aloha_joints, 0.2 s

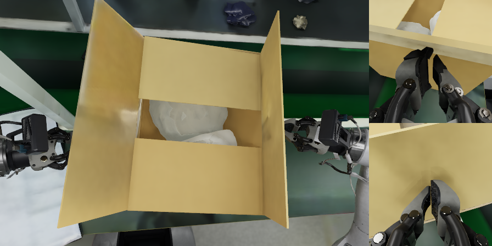R joints -39 -12 79 -91 37 -50 82, 408 -323 494, 33 84 -44, 93 -37 0, 0. L joints 100 38 -94 -112 8 -48 32, 380 141 466, 16 -95 -27, -98 -17 1, 0. Camera 301 18 1033, 22 -17 -96, -5 -98 17
[1.740, 0.655, -1.641, -1.953, 0.138, -0.843, 0.555, 0.00, -0.685, -0.209, 1.378, -1.583, 0.652, -0.880, 1.435, 0.00]

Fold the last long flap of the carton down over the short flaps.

[1.714, 0.768, -1.682, -1.988, 0.018, -0.823, 0.517, 0.00, -0.613, -0.289, 1.332, -1.645, 0.576, -0.808, 1.448, 0.00]
